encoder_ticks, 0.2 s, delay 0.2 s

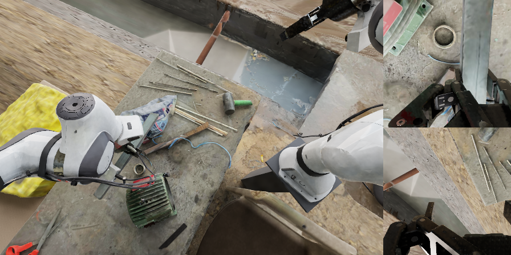R joints -5 -62 -5 -161 -2 126 -11, 346 -486 376, 44 -1 -90, 0 100 -1, 88. L joints -25 10 -14 -132 6 140 17, 398 102 116, -1 4 -100, 89 45 1, 33. Camera 153 -4 756, 28 -19 -94, -56 -83 0
1987,1345,1991,213,2028,3481,1928,88,1759,2163,1884,546,2111,3638,2239,33

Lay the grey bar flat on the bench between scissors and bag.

1987,1345,1991,213,2028,3481,1928,88,1787,2096,1919,455,2078,3671,2133,0
